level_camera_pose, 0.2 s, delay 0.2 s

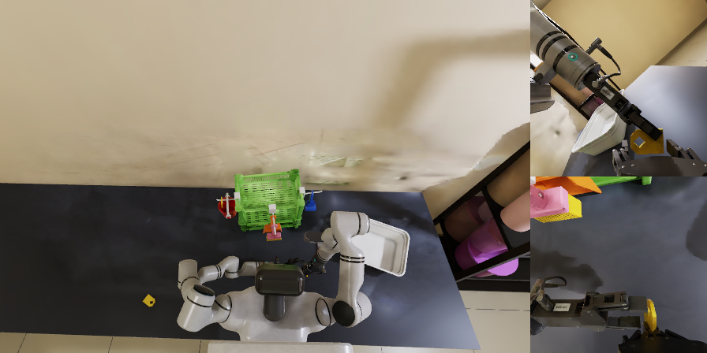R 182 1311 321, -22 97 -12, 97 23 9, 5. L 155 1309 341, 97 22 6, -11 66 -74, 63. Camera 1422, -1 84 54, 100 1 0
R546828330478597488597523509005 L539827335597522506489566426063

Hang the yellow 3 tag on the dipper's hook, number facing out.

R546828330478597488597523509000 L532823335597522506490566426064
